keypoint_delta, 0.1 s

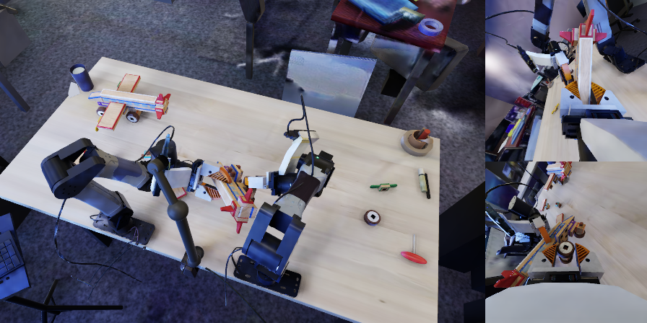R 37 855 469, -77 52 37, 64 62 46, 51. L -49 859 455, 94 6 -33, -27 74 -62, 31. Camera 1037, 0 85 53, 100 0 0

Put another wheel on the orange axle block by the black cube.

R494507487531545496479495456 L501478510514467531494511491
